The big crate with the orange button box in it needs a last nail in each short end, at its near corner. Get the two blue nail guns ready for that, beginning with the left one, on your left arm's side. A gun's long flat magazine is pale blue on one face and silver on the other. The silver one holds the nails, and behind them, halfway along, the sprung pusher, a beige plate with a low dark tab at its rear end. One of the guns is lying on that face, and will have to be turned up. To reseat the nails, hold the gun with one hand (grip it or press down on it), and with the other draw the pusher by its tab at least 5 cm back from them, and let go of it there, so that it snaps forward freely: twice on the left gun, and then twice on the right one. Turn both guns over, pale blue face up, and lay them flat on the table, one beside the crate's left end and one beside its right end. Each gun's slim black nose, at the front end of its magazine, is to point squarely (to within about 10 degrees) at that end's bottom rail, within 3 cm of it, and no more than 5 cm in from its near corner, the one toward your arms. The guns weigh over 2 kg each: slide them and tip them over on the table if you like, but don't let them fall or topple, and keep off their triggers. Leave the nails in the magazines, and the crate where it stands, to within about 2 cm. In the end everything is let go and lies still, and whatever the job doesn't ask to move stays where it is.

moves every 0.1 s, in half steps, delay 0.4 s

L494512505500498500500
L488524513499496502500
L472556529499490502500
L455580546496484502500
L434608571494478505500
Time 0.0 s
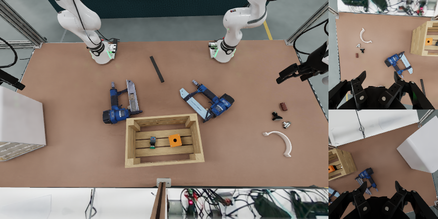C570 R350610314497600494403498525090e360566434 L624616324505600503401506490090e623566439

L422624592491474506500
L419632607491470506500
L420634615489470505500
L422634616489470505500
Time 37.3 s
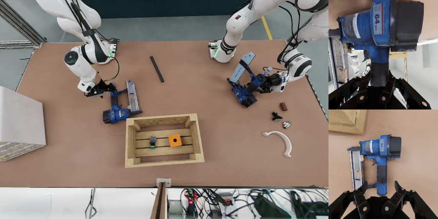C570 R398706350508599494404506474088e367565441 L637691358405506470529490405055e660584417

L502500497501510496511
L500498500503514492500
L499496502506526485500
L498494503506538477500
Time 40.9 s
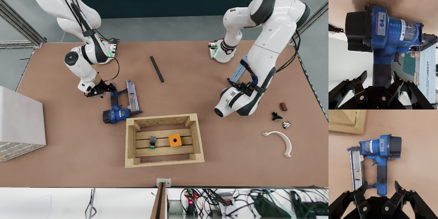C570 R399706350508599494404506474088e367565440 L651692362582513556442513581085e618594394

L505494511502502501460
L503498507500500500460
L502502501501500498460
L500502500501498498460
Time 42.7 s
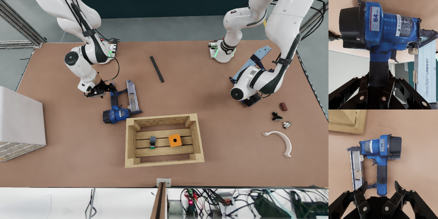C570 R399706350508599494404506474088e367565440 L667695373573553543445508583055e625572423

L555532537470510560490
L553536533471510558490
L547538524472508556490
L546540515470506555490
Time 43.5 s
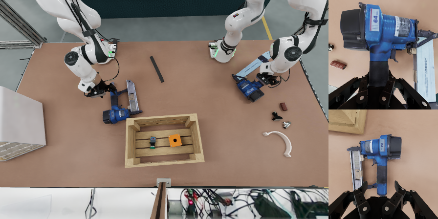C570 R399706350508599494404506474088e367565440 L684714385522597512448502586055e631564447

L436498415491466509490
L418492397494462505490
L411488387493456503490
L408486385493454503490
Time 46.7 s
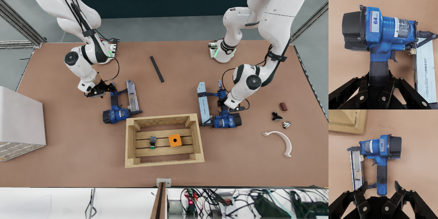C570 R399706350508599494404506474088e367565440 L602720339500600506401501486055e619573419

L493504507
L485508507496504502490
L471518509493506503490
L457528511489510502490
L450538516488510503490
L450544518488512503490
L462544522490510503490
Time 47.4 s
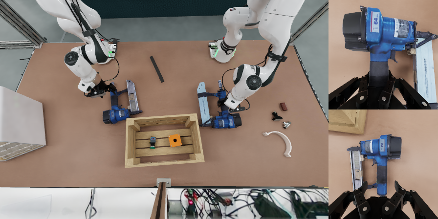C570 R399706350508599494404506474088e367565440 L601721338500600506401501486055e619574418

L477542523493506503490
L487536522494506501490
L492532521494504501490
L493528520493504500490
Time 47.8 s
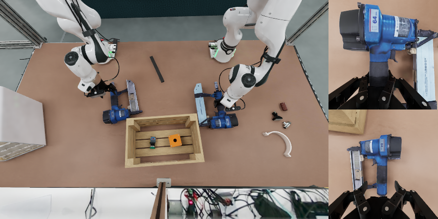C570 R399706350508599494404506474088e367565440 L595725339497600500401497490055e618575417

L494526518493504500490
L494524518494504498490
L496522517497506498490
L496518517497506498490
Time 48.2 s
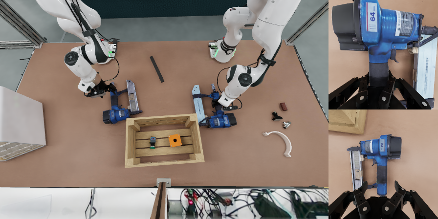C570 R399706350508599494404506474088e367565440 L594729340496600498401496490055e618576415

L497514515497506498490
L497514515497506498490
L497514515498506496490
L497512515498506496490
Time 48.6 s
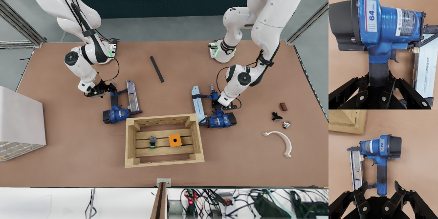C570 R399706350508599494404506474088e367565440 L594730340495600496401495490055e618576414

L497512515
L495510514
L496506512
L499502509
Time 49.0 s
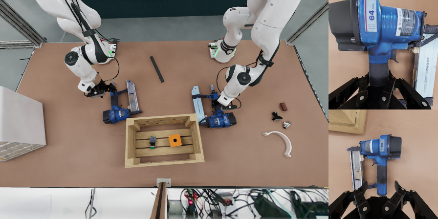C570 R399706350508599494404506474088e367565440 L594731340496600495401495491055e617576414

L503500507
L503500507
L503500507
R501508498 L503500507502500501524
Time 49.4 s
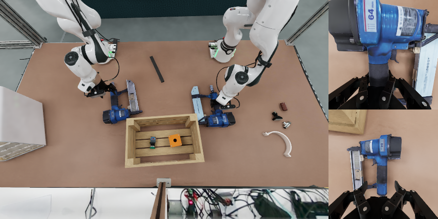C570 R399706350508599494404506474088e367565440 L593732341496600494400496493055e617577414

R501518498 L503500507502500501524
R505542496 L502500504502500501524
R506566495500502503500 L502500504500500500520
R509588491 L507498500500498500506
R510602490 L510496497
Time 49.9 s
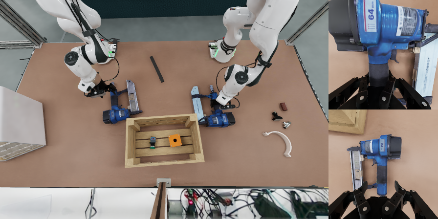C570 R399706350508599494404506474088e367565440 L593732341496600494400496493057e617577414

R513600489 L510478497
R514594488 L510462497
R515584486 L512438501
R514576483 L511418505
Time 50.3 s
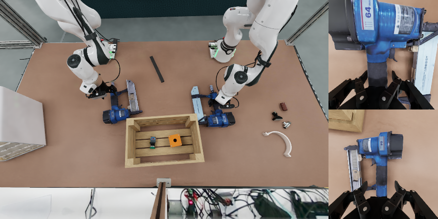C570 R399712350508600494404506474088e368566435 L592732342496600494400496494078e617576414

R513562485 L511400508
R512550487 L513388509
R513536489 L513382509
R511524491 L514382508
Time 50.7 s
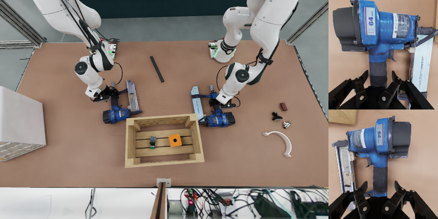C570 R399725350507600495404506474088e371570424 L592725341497600494400496493078e617573420

R510516493 L513404507
R509514494 L511426505
R508514496 L508460503
R507514497 L507486500
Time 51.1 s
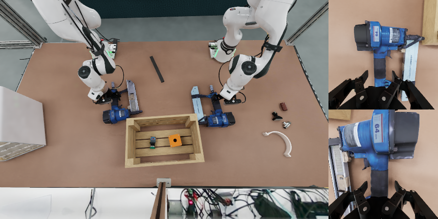C570 R399729349507600495404506474088e372573419 L593709342497600494400497492078e618568432

R504512498499502502460 L506500499
R502508497500502500460 L505506496
R500504497500502500460 L505504493
R500498497500500500460 L503504492
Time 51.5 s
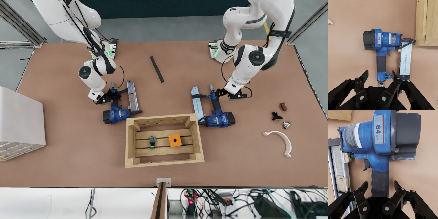C570 R400730349507600494404506474088e373573418 L593699343498600493400497492078e619565441

R498496499500500500460 L503502492
R498496499500500500460 L500502493
R498496499500500500460 L497502493
R498496499 L496502492
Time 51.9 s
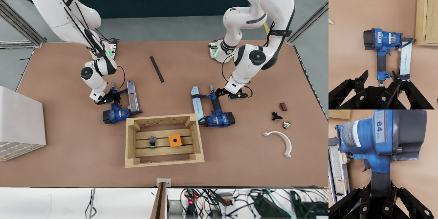C570 R401732349507600494403505475054e373574417 L594699343497600493400497492078e619565442

R498496499 L496502492
R498496499 L496502492
R498496499 L497504493
R498496499 L498504496
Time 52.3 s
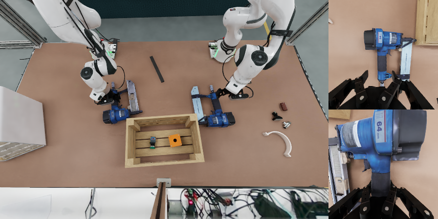C570 R401732349507600494403505475054e373574417 L594699343496600494400496492078e619565442

hold
hold
R498496499
hold
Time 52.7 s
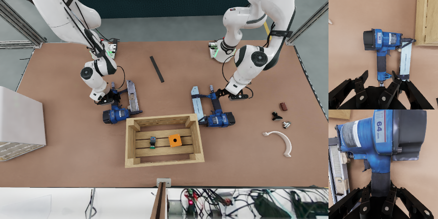C570 R401732349507600494403505475054e373574417 L594699342496600494400496492078e619565441

hold
hold
hold
hold
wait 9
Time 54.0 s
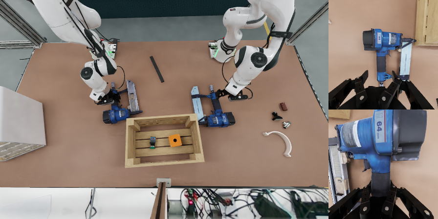C570 R401731349507600495403505474054e373574417 L594700342496600494400496493078e619565440

L488490503
L474484506499500502500
L437474512499498504500
L403466519498496506500
L363464527499494509500
L335464532499494512500
L322474533499494512500
L319482530501492513500
L318492527501492513500
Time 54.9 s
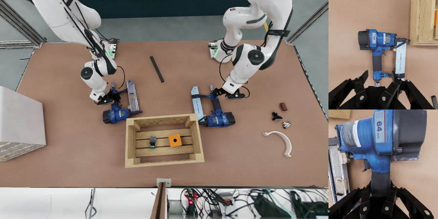C570 R401731349507600495403505474055e373574417 L583696344493600493401493493078e617565442

L316504521501492513500
L310514514500492514460
L307524512501492516460
L308530508501492513460
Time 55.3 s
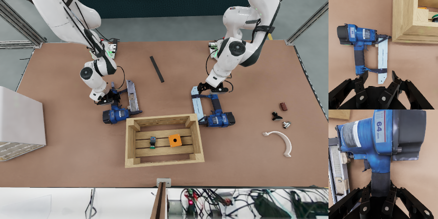C570 R401731348507600495403505475055e373574417 L560692349489599491401488492078e615565444

L307532505501492513460
L306534504501492513460
L303536504501492513462
L303540504499492512475
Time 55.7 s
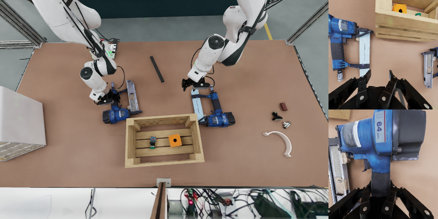C570 R401731348507600495403505475054e373574417 L530691354481598489403480489046e609567438

L301544503499494512492
L302550501498494513500
L305556498498492513500
L307564495496492512500
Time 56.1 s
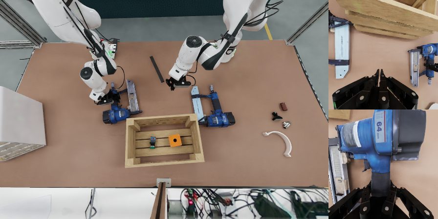C570 R401731348507600495403505475054e373574417 L506692357476596488404475487004e602572429

L307570495496492512500
L308580490495492511500
L310592487495492511500
L331600482495494511500
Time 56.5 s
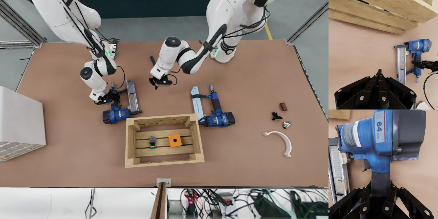C570 R401731348507600494403505475054e373574417 L478696361470595487406468485000e590581420

L349604478496494509500
L388594474495494507500
L417580472494494505500
L451556475494494501500
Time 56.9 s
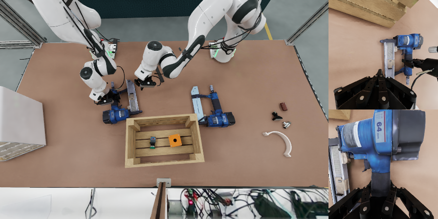C570 R401731348507600494403505475054e373574417 L449704363464592486409462483000e573598416

L472536480494496501500
L485524487494496498500
L493518490495496497500
L496520495495496497500
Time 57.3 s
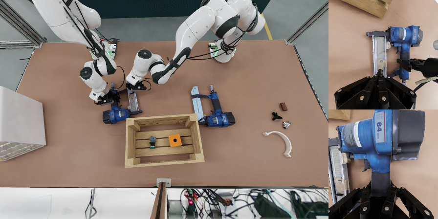C570 R401731348507600494403505475054e373574417 L436715361460591485411458482000e563612414

L498524496495496497500
L497524498
L496520499
L497512498
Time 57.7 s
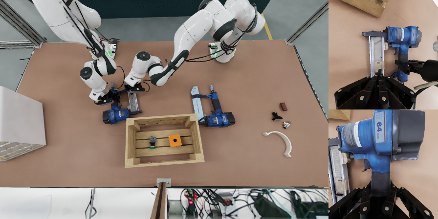C570 R401731348507600494403505475054e373574417 L434715360460590484411457482000e562615414

L498502496
L501496496
L501494498
L502496501
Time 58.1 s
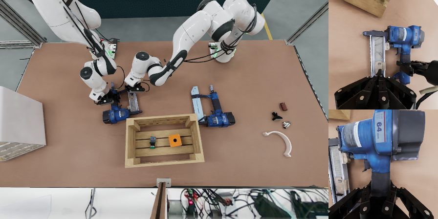C570 R401731348507600494403505475054e373574417 L434718360462591482411459481000e560617414

L503498502
L503498502
L503498502
L503498502
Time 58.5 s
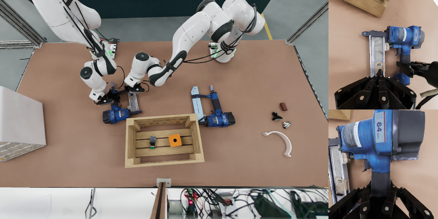C570 R401731348507600494403505475054e373574417 L433718359461590482411458481000e560617414

L503498502
L503498502
L503498502
L503498502
L503498502
L503498502
L503498502
L503500502
L503500502
L503500502
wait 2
L496510502
L491520506502496501500
L489528505
L488534503
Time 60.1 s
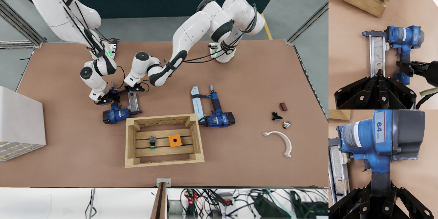C570 R401731348507600494403505475054e373574417 L434718360461590482411458482000e560617414

L484536501
L483538500
L481536499
L480534498
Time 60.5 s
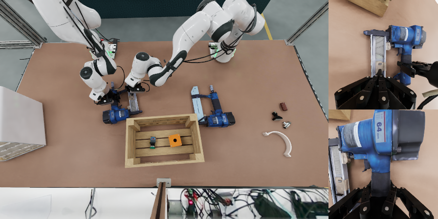C570 R401731348507600494403505475054e373574417 L434719360462591482411459480000e560617414

L478530497
L476530495
L475526497
L474526499
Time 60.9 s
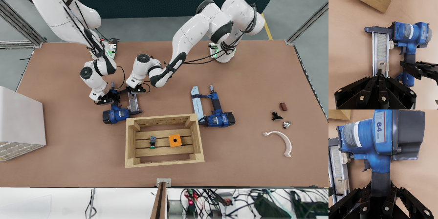C570 R401731348507600494403505475054e373574417 L435723361462591483411459479000e560619414

L472522502
L471522506
L469522512
L468522517
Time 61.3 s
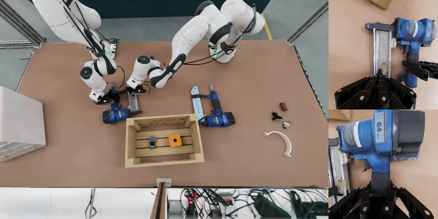C570 R401731348507600494403505475054e373574417 L435726362462591483411459479000e559620414

L468522524
L469522530
R503498495 L467522540
R503498492 L465524549
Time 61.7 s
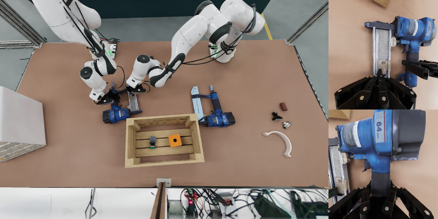C570 R400731349507600494403505474055e373574417 L434726364462591483411459479000e559620415

R505498493 L462524564
R505498493 L460526577
R505498493 L461526583
R505498493 L463526586
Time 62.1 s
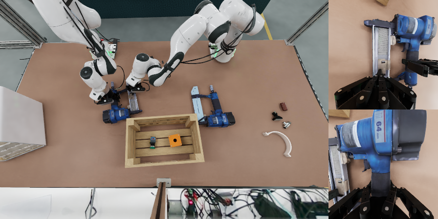C570 R400731349507600495404505474054e373574417 L432726366462591482411459479000e557620417

R505498493 L468524576
R505498493 L473522565
R505498493 L479520544
R505498493 L483520530
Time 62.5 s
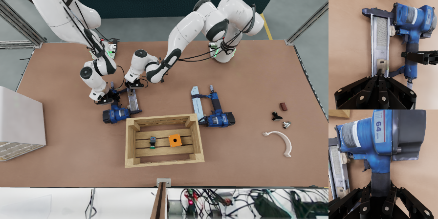C570 R400731349507600495404505474054e373574417 L429727375462591482411459479000e555620420

R505498493 L485518521
R505498493 L486518520
R505498493 L486518520
R505498493 L486518520
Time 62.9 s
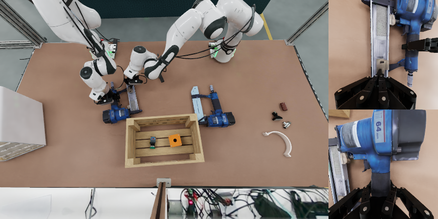C570 R400731349507600495404505474054e373574417 L427727381462591482411459479000e554620423

R505498493 L486518520
R505498493 L486518520
R505498493 L487498522
R505498493 L490478525
R505498493 L487462525
R505498493 L483446527499498502500
R505498493 L493450495
R505498493 L510466463
R502498494 L526486423
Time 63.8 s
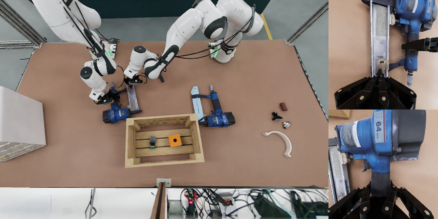C570 R400731349507600495404505474054e373574417 L427726381461590481412458479000e554618423

R502498494 L533500398
R501500496 L530508399
L522512410504504498500
L504520446506506499500
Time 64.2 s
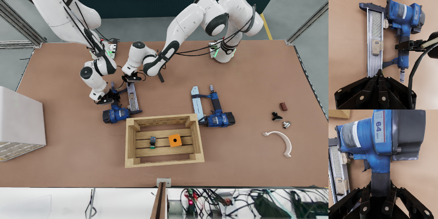C570 R401731349507600494403505475054e373574417 L427719378460590480413456478000e556616422

L487530476506506499500
L476536500504506501500
L470538508504504501500
L468536507504504501500
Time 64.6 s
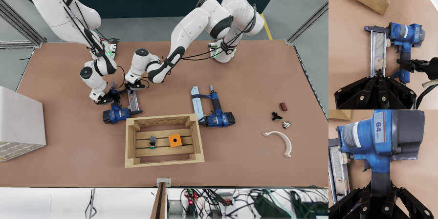C570 R401731348507600494403505474054e373574417 L434719362462590478412457477000e559616417

L469532502
L469530502
L469530502
L468528507
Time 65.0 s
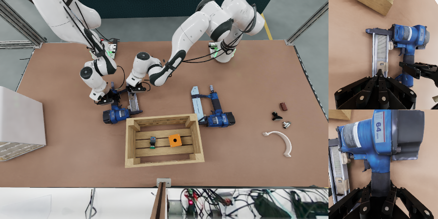C570 R401731348507600494403505474054e373574417 L435723362463590480412458477000e559618415

L467526508
L467522511
L468524517
L468524524
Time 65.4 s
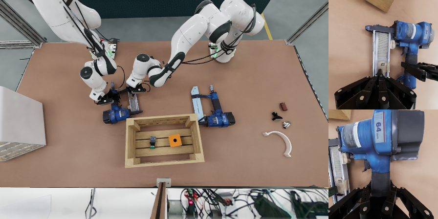C570 R401731348507600494403505475054e373574417 L434726362463591480412459477000e558620415

L469524527
L467526533
L466526537
L462526554
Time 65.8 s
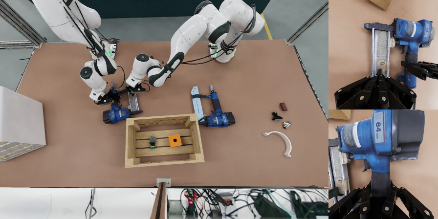C570 R401731348507600494403505475054e373574417 L433726363462591480412459478000e558621416

L459528564
L456528579
L456528586
L458528590
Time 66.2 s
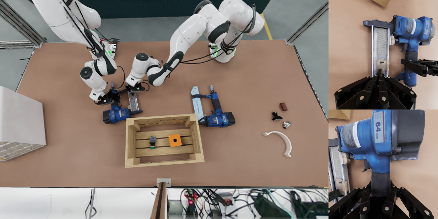C570 R401731349507600494403505474054e373574417 L432726365463591480412459478000e557621417

L460526590
L466526579
L470524567
L476522547
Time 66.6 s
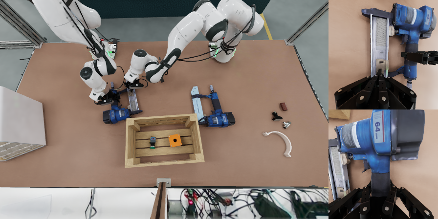C570 R400731348507600494403505474054e373574417 L428727375463591481412459478000e555621420

L481520530
L485520521
L486520520
L486520520
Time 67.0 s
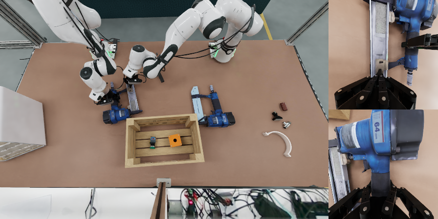C570 R400731348507600494403505474054e373574417 L426728383463591481412459478000e553620424

L486520520
L486520520
L486520520
L486510520
L488500521
L493470524
L500442527
L518404530
L540378531502502497500
L573366518505500489500
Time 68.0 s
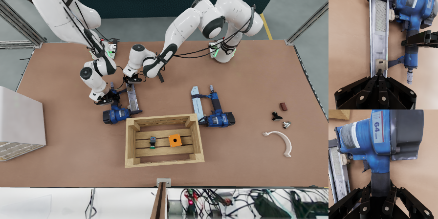C570 R400731348507600494403505474054e373574417 L426727383462591481412459478000e553619425

L603366504507500483500
L626378485511500481500
L639392471511502481500
R499496502502498501490 L644410460513504482500
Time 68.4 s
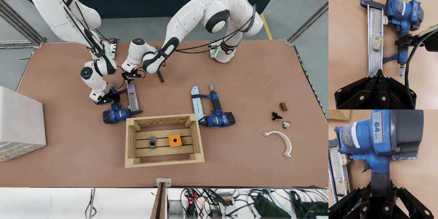C570 R401731348507600494403505476054e373574417 L427712386461590480412457479000e558609426

R498494499504498501490 L644422453513504482500
R498476499512500504490 L642430449514504483500
R497460498518500506490 L636432447514504483500
R492446497526500509490 L633434445514506483500
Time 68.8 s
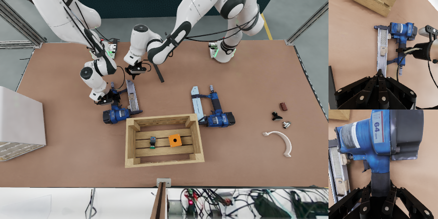C570 R401731348507600494403505476054e373574417 L445694379470594482409466475000e570592426

R490436497526498511490 L628434441513506485500
R468438507523492512490 L625434439515506486500
R448446522522484511490 L622434440514506488500
R411460545516472509490 L620434438514506488500
